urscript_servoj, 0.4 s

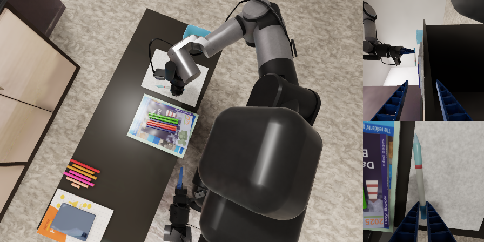R joints -37 -74 47 -118 -63 75 -46, 310 -277 70, 9 2 -100, 16 -99 0, 11. L joints -15 42 -87 -61 -158 70 0, 158 68 4, 29 -96 0, 0 0 -100, 50. Camera 179 14 984, 7 -16 -98, -93 -37 0
servoj([-0.6445, -1.2946, 0.8242, -2.0656, -1.1046, 1.3110, -0.8013]) # right
rq_move(227) # right
servoj([-0.2581, 0.7403, -1.5201, -1.0637, -2.7661, 1.2218, 0.0024]) # left
rq_move(128) # left

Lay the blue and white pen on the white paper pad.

servoj([-0.5463, -1.3382, 0.8295, -1.8737, -1.1311, 1.1380, -1.0023]) # right
rq_move(255) # right
rq_move(126) # left
